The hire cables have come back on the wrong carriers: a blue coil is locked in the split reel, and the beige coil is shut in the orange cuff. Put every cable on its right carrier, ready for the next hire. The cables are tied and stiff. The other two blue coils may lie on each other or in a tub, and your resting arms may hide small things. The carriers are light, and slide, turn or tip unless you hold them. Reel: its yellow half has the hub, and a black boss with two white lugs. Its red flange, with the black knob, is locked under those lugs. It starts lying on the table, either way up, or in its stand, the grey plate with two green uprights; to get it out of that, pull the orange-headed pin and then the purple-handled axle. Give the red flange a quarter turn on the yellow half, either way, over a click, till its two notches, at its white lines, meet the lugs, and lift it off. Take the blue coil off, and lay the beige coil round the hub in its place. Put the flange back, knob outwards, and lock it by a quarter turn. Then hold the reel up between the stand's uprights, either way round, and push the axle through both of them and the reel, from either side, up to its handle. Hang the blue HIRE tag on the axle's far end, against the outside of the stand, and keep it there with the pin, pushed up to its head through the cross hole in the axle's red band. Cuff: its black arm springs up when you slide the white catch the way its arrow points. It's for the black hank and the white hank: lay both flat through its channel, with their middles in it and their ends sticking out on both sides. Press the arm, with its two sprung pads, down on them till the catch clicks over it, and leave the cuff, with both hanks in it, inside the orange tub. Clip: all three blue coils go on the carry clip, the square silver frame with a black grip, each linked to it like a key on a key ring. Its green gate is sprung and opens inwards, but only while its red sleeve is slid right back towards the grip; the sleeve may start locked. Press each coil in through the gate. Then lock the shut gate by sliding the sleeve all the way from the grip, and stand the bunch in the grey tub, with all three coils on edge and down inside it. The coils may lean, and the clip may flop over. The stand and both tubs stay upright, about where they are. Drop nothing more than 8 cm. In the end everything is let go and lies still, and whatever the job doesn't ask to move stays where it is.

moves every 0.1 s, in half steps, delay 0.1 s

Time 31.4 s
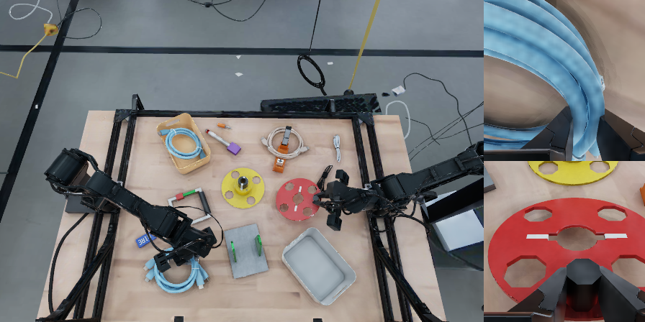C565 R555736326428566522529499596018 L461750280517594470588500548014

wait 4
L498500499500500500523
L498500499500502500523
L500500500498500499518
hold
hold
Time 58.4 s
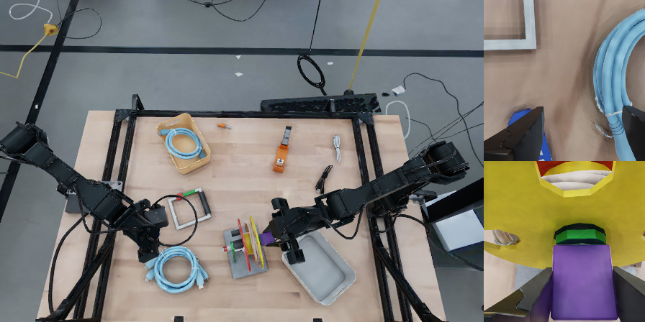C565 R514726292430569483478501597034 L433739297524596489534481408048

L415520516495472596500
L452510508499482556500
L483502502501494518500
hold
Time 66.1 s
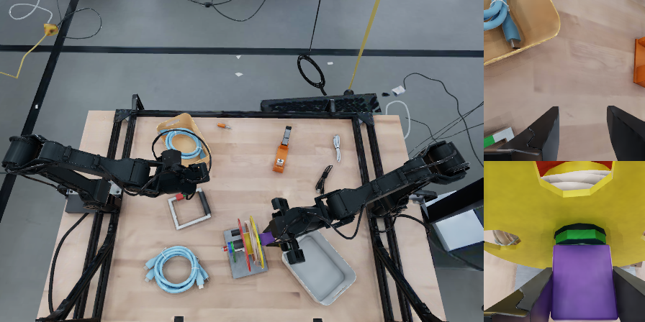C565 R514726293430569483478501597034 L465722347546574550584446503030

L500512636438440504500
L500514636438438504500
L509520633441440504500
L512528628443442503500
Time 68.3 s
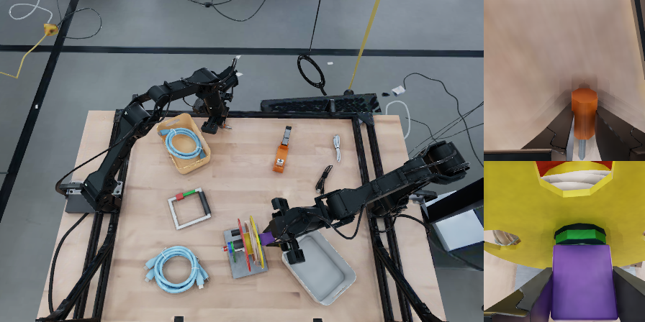C565 R514726293430569483478501597034 L480756405517598490535503594014

L497502500500500500494
L500500500500500500494
L507462488503504500490
L516420477508506499490
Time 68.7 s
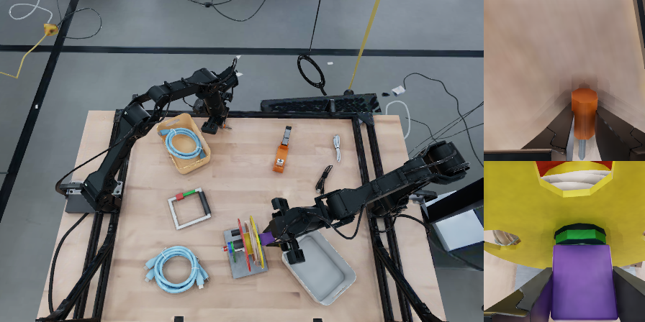C565 R514726293430569483478501597034 L480755405517598491535503594014

L510412434530526498490
L498428398547544499490
L491450377558554498490
L491452377562554496490
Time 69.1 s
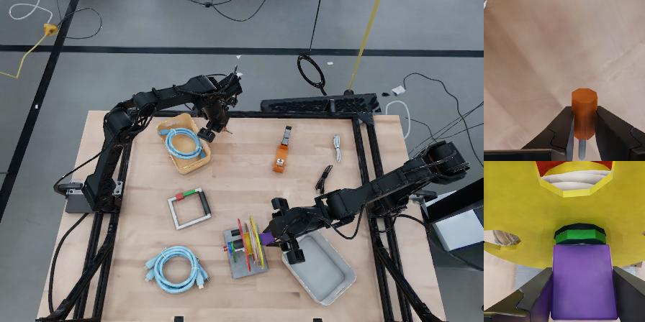C565 R514726293430569483478501597034 L481740390518598509554483582014

L489458373562556496490
L490460369562558496490
L490462369562558496490
L490460372562556496490
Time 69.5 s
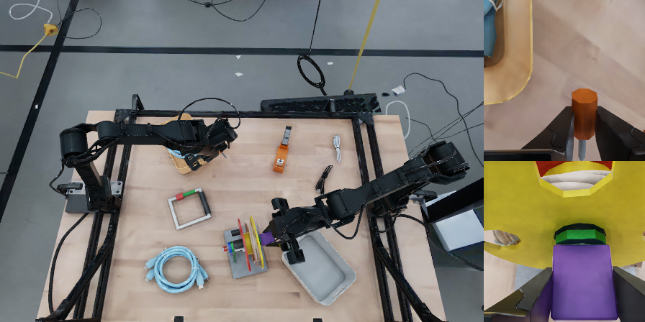C565 R514726293430569483478501597034 L480730365531586540579453540014

L490460369562556496490
L491460367562556496490
L491460367563558495490
L490460369563558495490
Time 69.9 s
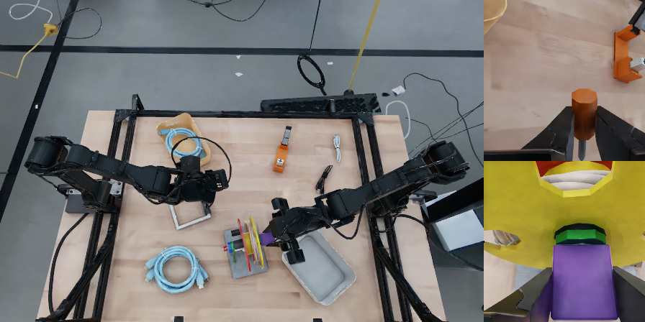C565 R514726293430569483478501597034 L478722338554564555582445483013

L490462366562558496490
L490460366562556496490
L490464366563556495490
L490468363565558496490
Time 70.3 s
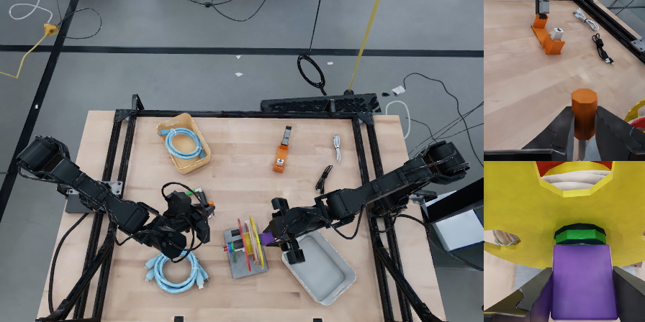C565 R514726293430569483478501597034 L477713308581534547558466426013

L493480368562556496490
L496492374559554496490
L524502429538534497490
L550506479517514498490
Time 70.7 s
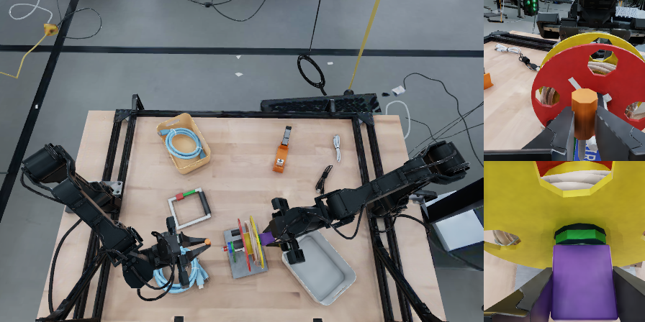C565 R514726293430569483478501597034 L478710284595517526526500403013

L539506503
L513502500
hold
hold
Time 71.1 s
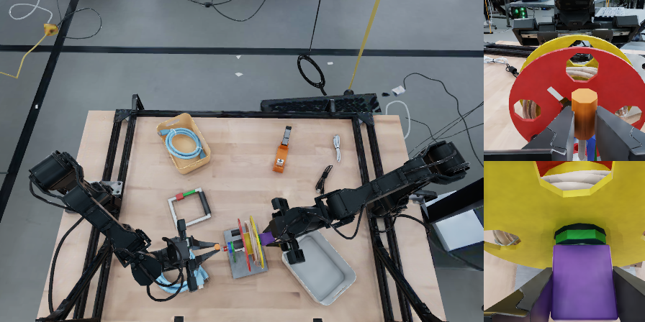C565 R514726293430569483478501597034 L483711285595517525525500403013

hold
L515500507
L532502511
L525502507
L509504502
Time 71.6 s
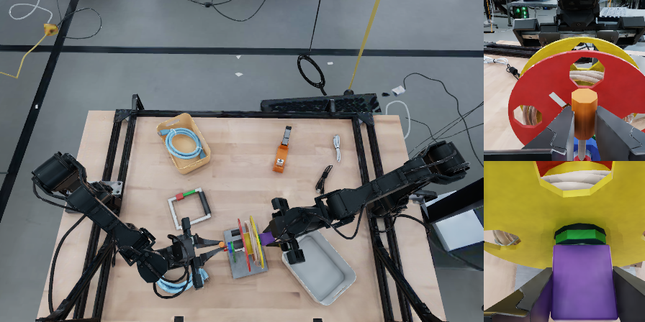C565 R514726293430569483478501597034 L486712286595517525526500403013

L500510500
L500518500
L500526500
L500528500
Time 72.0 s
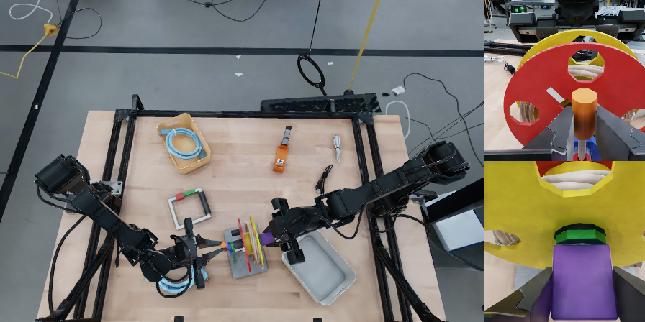C565 R514726293430569483478501597034 L487715286595517525525499403013

L500532500
L500536500
L500524500
L500508500
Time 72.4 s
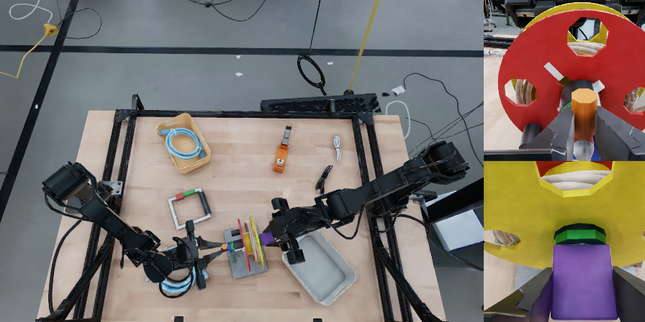C565 R514726293430569483478501597034 L487720286595517525525499403013

hold
hold
L500502500498500499520
L500502500498500499520
L500500500500500500516
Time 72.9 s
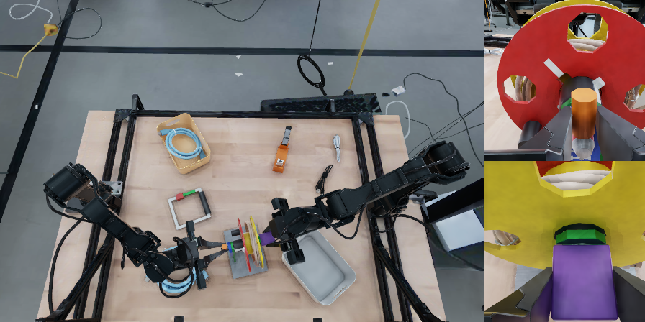C565 R514726293430569483478501597034 L487721286595517525525499403023

L500498500
hold
hold
hold
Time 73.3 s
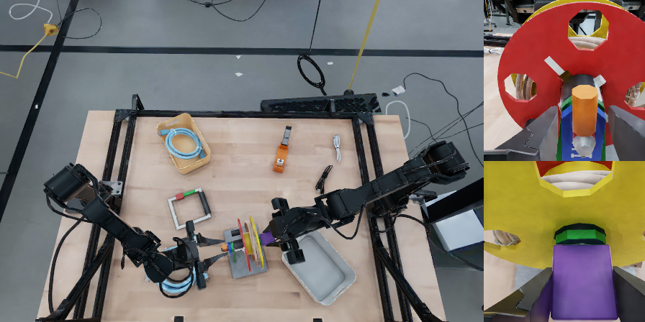C565 R514726293430569483478501597034 L487721286595517525525499403032

R498500499499500502516
R498500499499500502516
R500500500500500500513
R504508501
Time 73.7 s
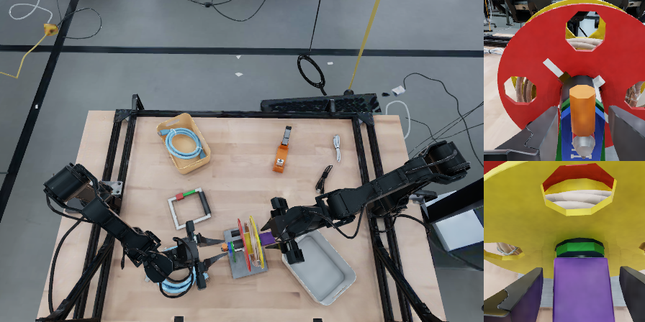C565 R514724292428568483478502597048 L487721286595517525525499403032

R503508500
R502504501
hold
L446494487
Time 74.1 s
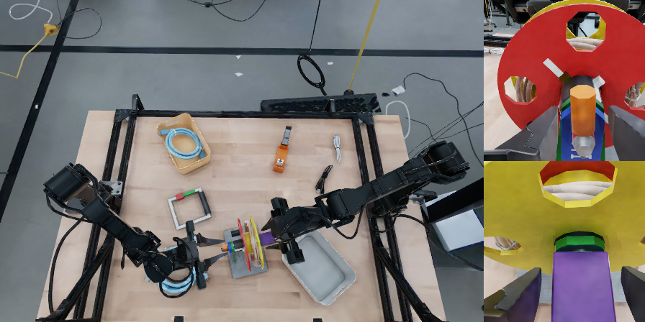C565 R514725293429568483478501597049 L487721286595517525525499403032

L393486473
R537472512500498500500 L418498496485486509507
R574442523500496500500 L469512532469472516507
R589468559505480497500 L495520550459462519505
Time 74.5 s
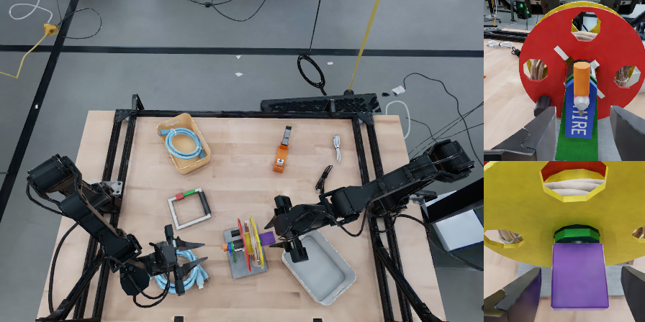C565 R518721294429568483478501597049 L473720285593521529531495405036

R588514589509466492500 L494522549458460520500
R587538606512458489500 L492524558450452524500
R587540606512456489500 L490530566442444528500
R587540609512456489487 L489534571438440529500
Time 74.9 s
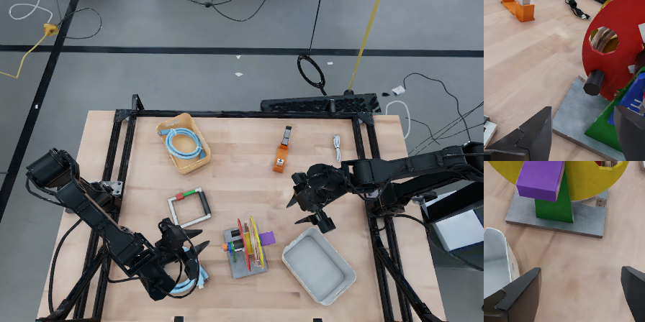C565 R536723312439573471456499590049 L472725296575547545561474425038

R586540610512456489487 L488534572439440531500
R587538609510458490491 L486534571439440531500
R587538609510456490500 L488532570438440529500
R588538607509456489500 L488532570438440529500
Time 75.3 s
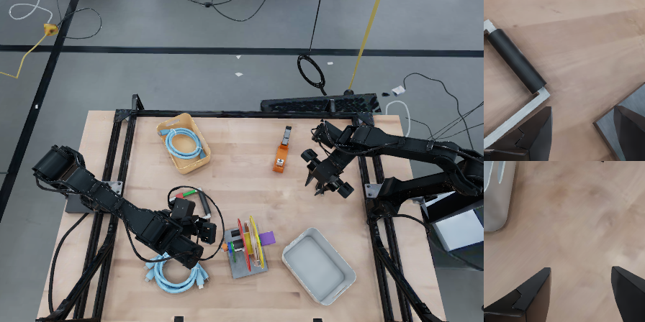C565 R554731334455580460432498573036 L469731311542580544591468472038

R588536607510456488500 L488530570438440529500
R587536609510458488500 L486532568436440531500
R586536610510458488500 L487530567436440531500
R553522565505474494500 L494518539462464518500
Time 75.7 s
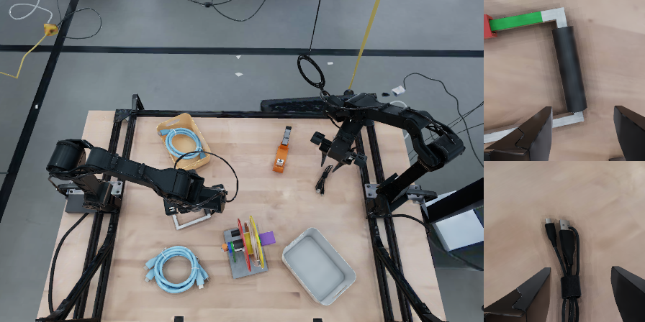C565 R571738355474585454413500549036 L466738325509599515596488524038

R518506522501490498500 L498506512488488506500
hold
hold
hold
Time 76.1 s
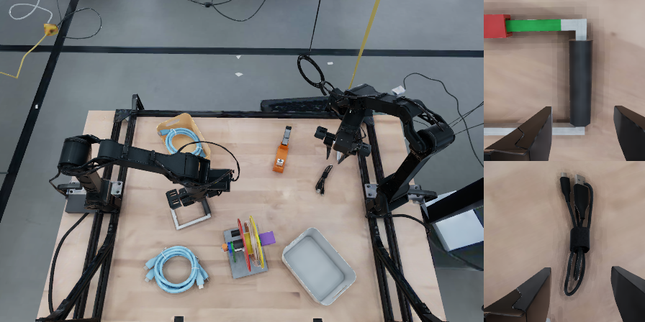C565 R575740361479586453409501542036 L466739328503600504594496535038

hold
R492546491502504501500 L505548504
R487592482503508500500 L508594506500502497500
R485588477502506501500 L505592507
R486560479 L503562503
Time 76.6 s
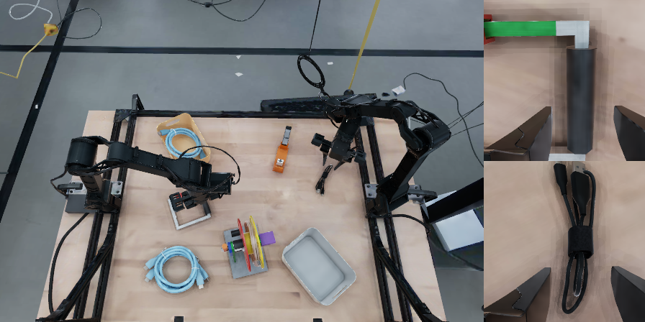C565 R574751358478586455411500545036 L467750329504600504593495535038

R494528485500500500469 L502526501500500500462
R499510494500502500469 L497510500499500502462
R500500500500502500481 L501500498500500500475
R500500500500500500491 L501500498500500500482
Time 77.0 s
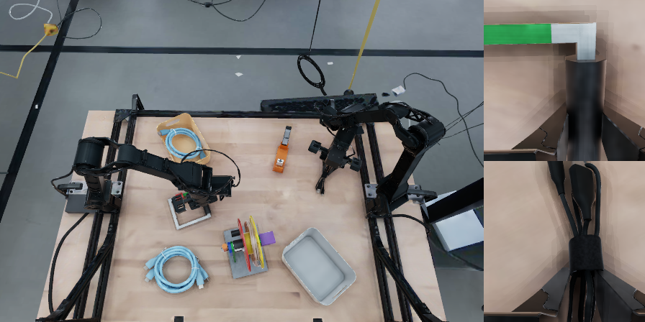C565 R573756356477586455411500546015 L467756329504600504594495535020

R500500500500500500491 L500500500500500500482
R500500500500500500491 L501500498500500500481
hold
hold
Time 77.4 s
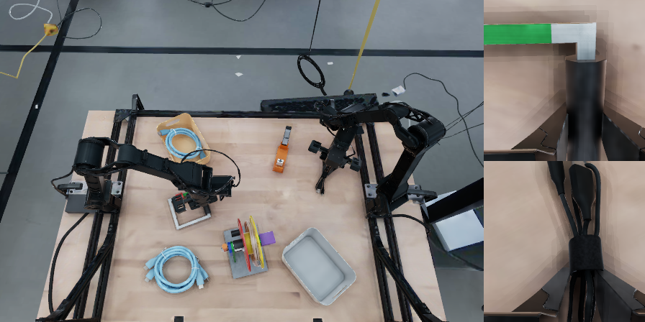C565 R572756356477586455411500546015 L467756329504600504594495535020

R496456502500504500490 L523478506
R492414504500510500490 L548456510
R461402520500546500490 L584464517
R431410534499578502490 L605488520
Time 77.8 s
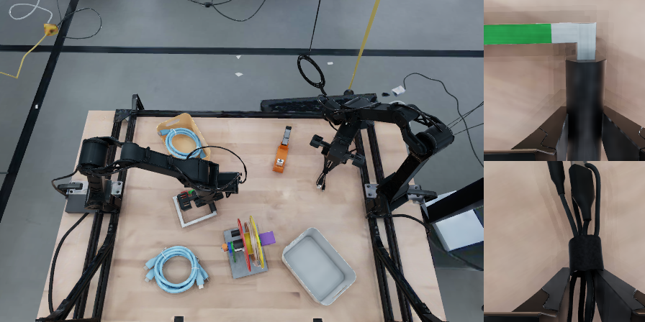C565 R571746357474586457414501552015 L473751330504600504593495535020

R414434546500596503490 L610502522
R414452546499598504490 L605506520
R415482545497598503490 L561524513
R416500543496600502490 L522538505
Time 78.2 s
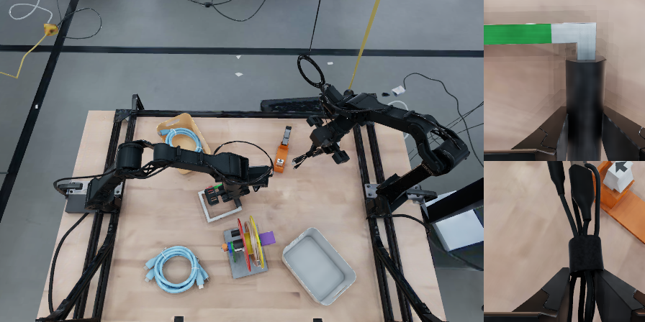C565 R555734366453586481462500593015 L494752334504600504593495535020

R416528543497600503490 L503528500
R418546544497600503490 L501508498
R453532526499560502490 L500502500500500500519
R485512509500520500490 L502502501498500499519
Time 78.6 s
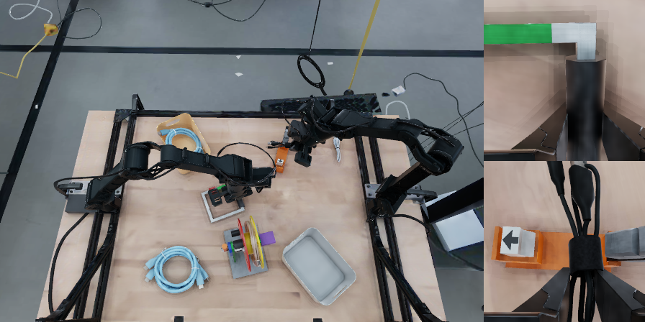C565 R539739374451586514527500596015 L495756335503600504593496535021

L500502500500500500517
hold
hold
hold
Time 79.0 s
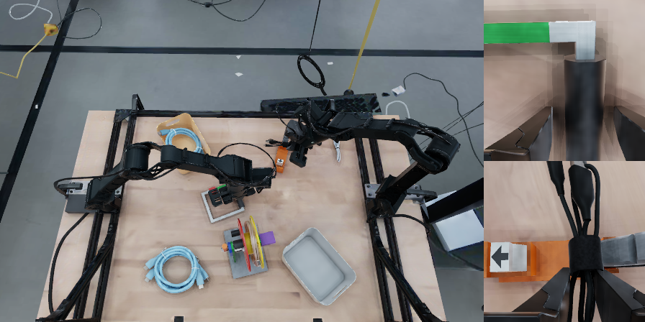C565 R538740375452586515530500595015 L495756335504600504594495535038

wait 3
L497450497
L494400495
L497422497
L500472500
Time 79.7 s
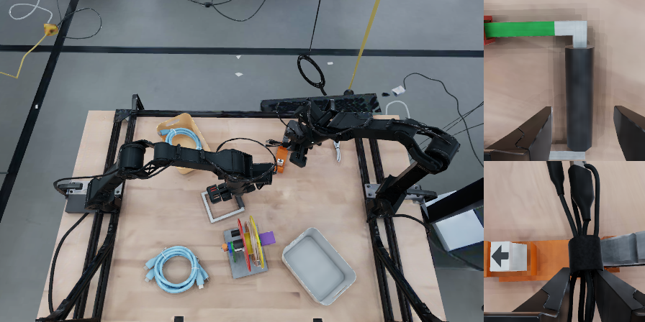C565 R538741375452586515530500595015 L494745334503600504594495535038

L500504500
hold
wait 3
R500520497500496500490
R501546493498494499490
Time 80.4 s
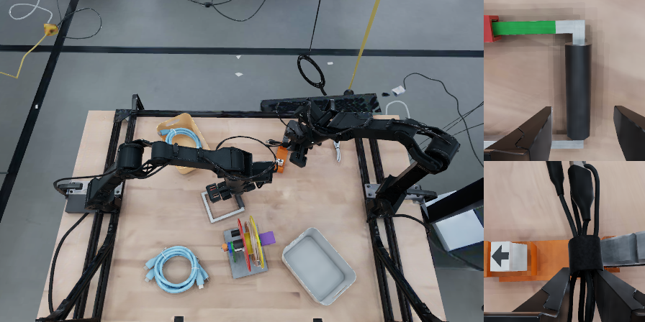C565 R538742374452586515530500595015 L494744334503600504594495535038

R503556497
R503552503
R503544505
R501536506
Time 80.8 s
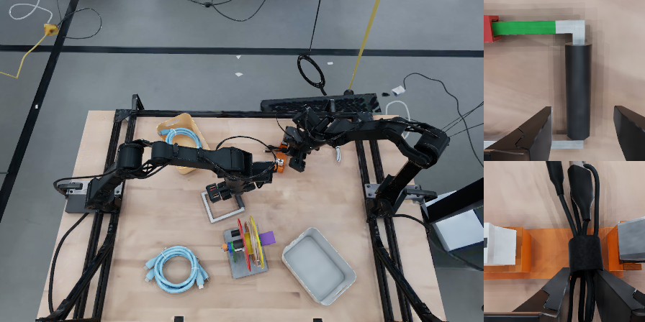C565 R539751374452587513528501596015 L494744334503600504594495535038

R500520503500498500514
R502508501500498500510
R500500500500500500507
hold
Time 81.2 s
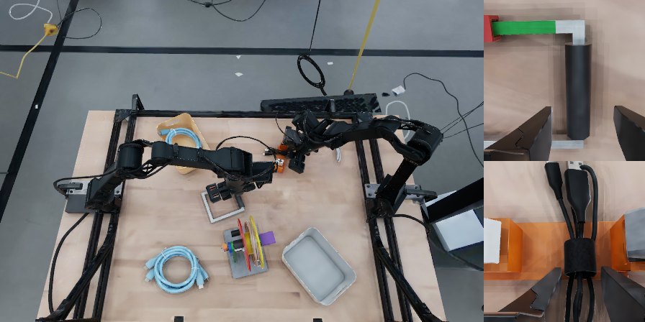C565 R539754375452587513527501596024 L494744334503600504594495535038

hold
hold
R508460499500506500500
R515420497500512500500
R552434493500546500500
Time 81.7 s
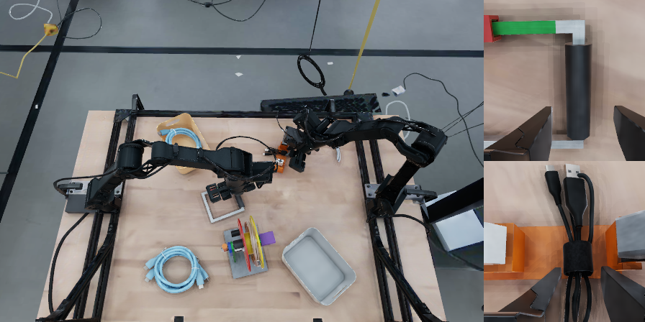C565 R539749375452586514529501596024 L494744334503600504594495535038

R588472486498576499500
R611492484497592500512
R613492484500594500512
R616496480500596500508
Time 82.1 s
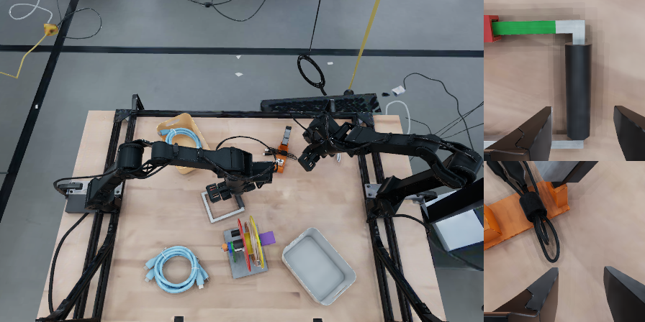C565 R557742372465587535572500569031 L494744334503600504594495535038

R613494481500596500500
R613494481497594500500
R614492479499594502500
R570496487500556500500
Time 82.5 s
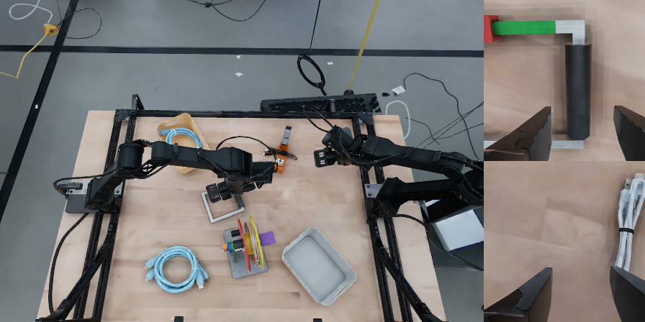C565 R579741368495587549599499511035 L494744334503600504594495535038

R522498495500518500500
R498500499
hold
hold
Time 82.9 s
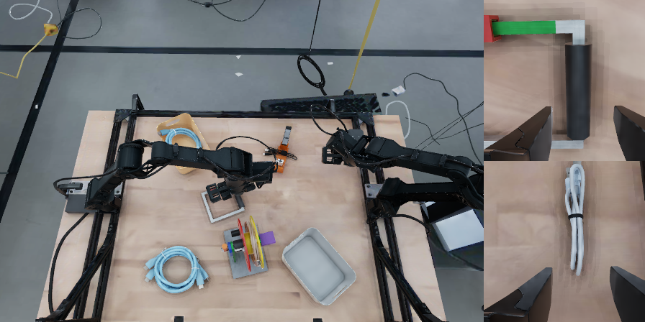C565 R585740367503587549600499494035 L494744334503600504594495535038

hold
R503544525
R507588549
R507586549
R502560535503500500500
